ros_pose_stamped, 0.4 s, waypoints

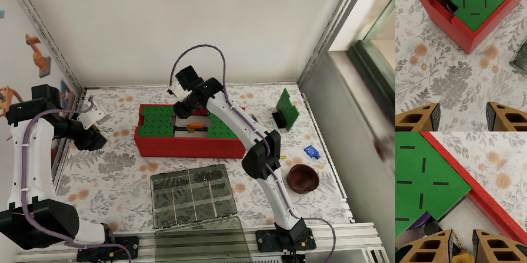R 453 45 175, 37 37 -85, 68 -73 -2, 18. L 300 306 248, 32 -38 -87, -77 -64 0, 41. Camera -102 16 879, 54 -3 -84, -5 -100 1
right_pose: {position: {x: 0.4526, y: 0.0450, z: 0.1750}, orientation: {x: -0.896, y: -0.352, z: -0.249, w: 0.108}}
right_gripper: {position: 0.0178}
left_pose: {position: {x: 0.3001, y: 0.3062, z: 0.2484}, orientation: {x: 0.876, y: -0.410, z: 0.231, w: 0.108}}
left_gripper: {position: 0.0410}

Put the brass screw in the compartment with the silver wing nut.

right_pose: {position: {x: 0.4458, y: 0.0478, z: 0.1502}, orientation: {x: -0.888, y: -0.389, z: -0.211, w: 0.122}}
right_gripper: {position: 0.0176}
left_pose: {position: {x: 0.3001, y: 0.3061, z: 0.2487}, orientation: {x: 0.876, y: -0.410, z: 0.231, w: 0.108}}
left_gripper: {position: 0.0405}
